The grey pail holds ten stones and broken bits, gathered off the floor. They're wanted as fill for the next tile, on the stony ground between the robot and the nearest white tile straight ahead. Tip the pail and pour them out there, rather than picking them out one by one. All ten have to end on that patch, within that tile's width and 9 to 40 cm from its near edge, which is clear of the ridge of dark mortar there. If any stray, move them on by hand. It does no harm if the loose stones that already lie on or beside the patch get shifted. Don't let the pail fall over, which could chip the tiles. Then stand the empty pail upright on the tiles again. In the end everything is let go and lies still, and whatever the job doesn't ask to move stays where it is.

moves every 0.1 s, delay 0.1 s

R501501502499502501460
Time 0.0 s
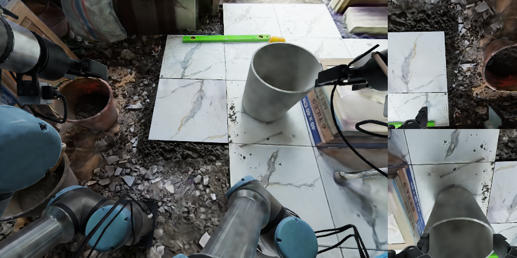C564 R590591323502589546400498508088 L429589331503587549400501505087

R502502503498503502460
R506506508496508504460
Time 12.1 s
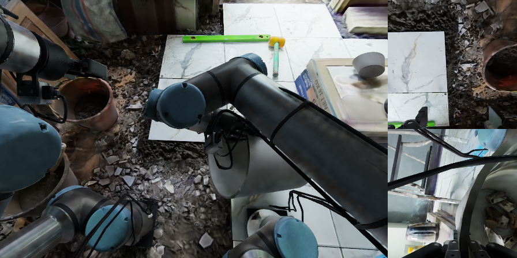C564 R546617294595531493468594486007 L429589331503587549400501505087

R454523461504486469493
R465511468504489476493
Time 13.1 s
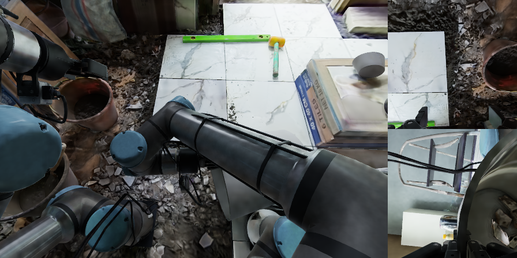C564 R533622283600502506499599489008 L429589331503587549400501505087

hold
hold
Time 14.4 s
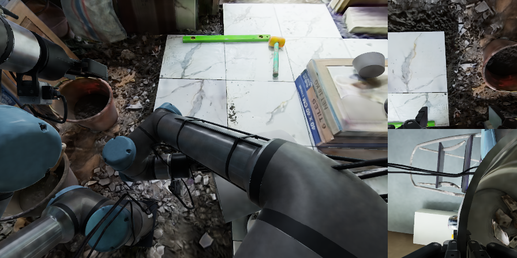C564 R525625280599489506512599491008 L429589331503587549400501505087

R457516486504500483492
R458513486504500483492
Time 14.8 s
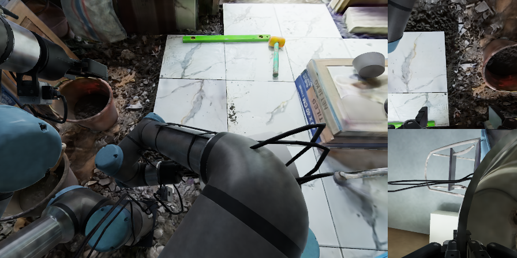C564 R515628277597475506525597494009 L429589331503587549400501505087

R466506491504501486492
R469505492504501487492
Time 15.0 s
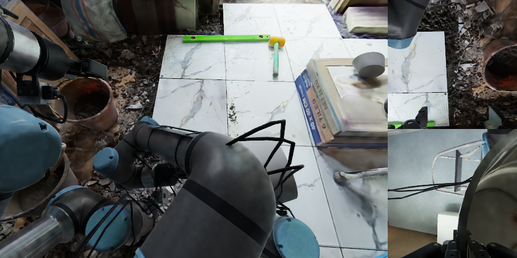C564 R511629276595469505532595496009 L429589331503587549400501505087

R473504493503501489492
R477503494503500490492
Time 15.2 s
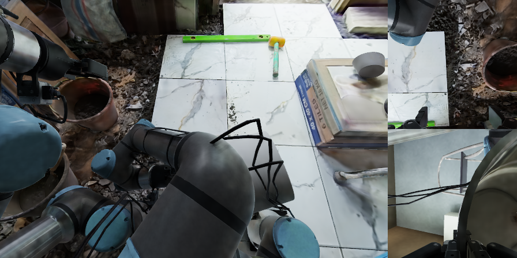C564 R507630275593464505536593497009 L429589331503587549400501505087

R480503495502500492492
R483503495502500493492
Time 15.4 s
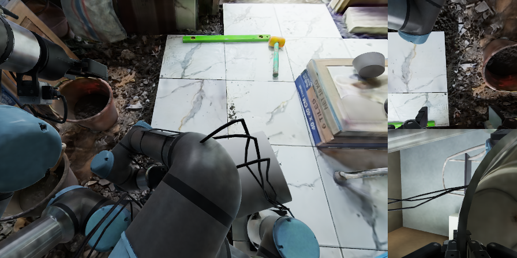C564 R505630274592460504540592498009 L429589331503587549400501505087

R485503496501500494492
R486503496501500494492
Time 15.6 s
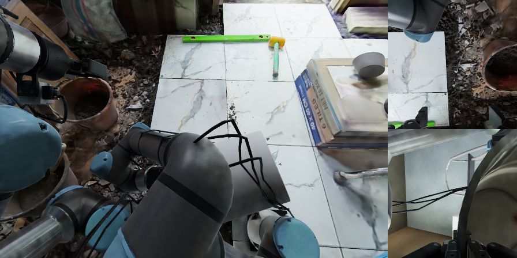C564 R503631274590457504543590499009 L429589331503587549400501505087

R487502496501500495492
R487502497501500495492
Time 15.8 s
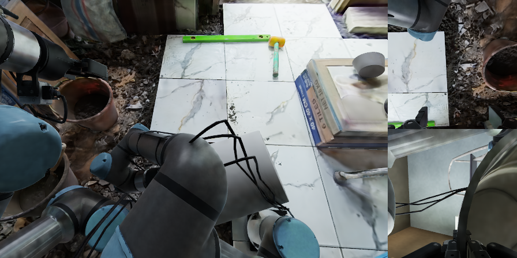C564 R501631273589455504545589499009 L429589331503587549400501505087

R488502497502500495492
R488503497502500495492
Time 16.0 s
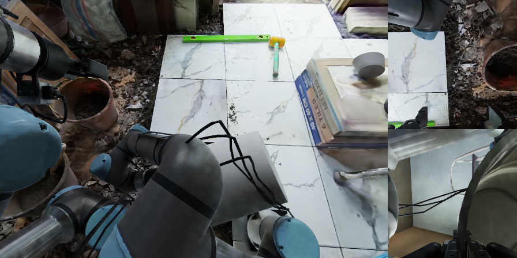C564 R500631273588454504547589499009 L429589331503587549400501505087

R488501497502500495492
R488499497502501495492
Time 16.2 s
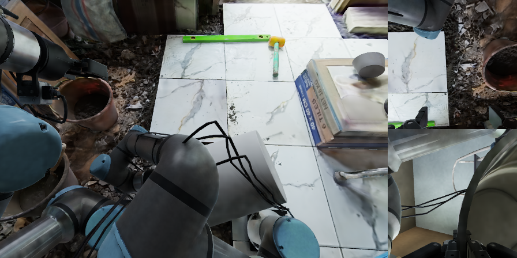C564 R499632273587452504548587500009 L429589331503587549400501505087

R488493496501501495492
R488489496501501495492
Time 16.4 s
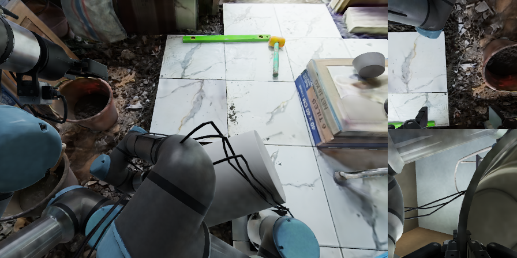C564 R497631273586450503550586501009 L429589331503587549400501505087

R488483496501500495492
R488479497501500495492
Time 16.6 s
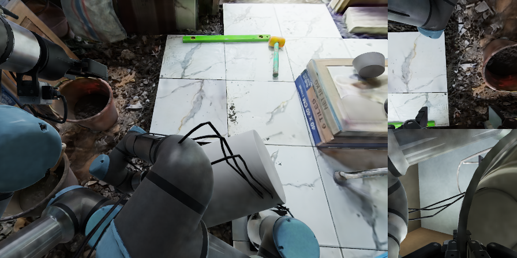C564 R496630272585448503552585501009 L429589331503587549400501505087

R489476497502500495492
R489474497502500496492
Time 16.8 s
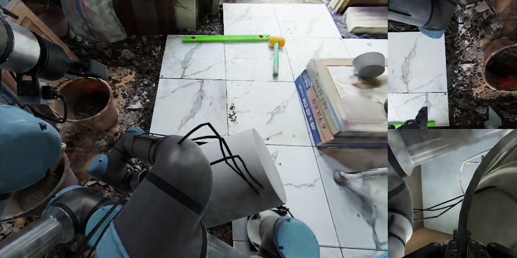C564 R494627272584446503554584501009 L429589331503587549400501505087

R491476497502500497492
R492478497501500497492
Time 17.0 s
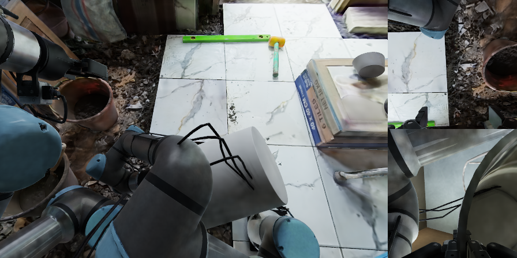C564 R493625272583444503556583502009 L429589331503587549400501505087

R494483498
R496487499
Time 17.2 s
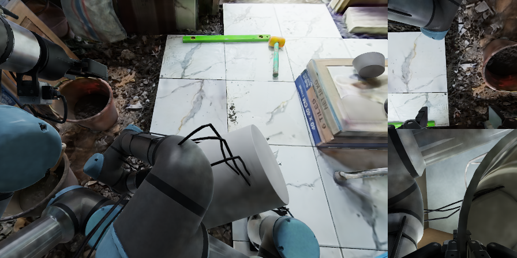C564 R492622271582443503557582502009 L429589331503587549400501505087

R498491499
R499494499
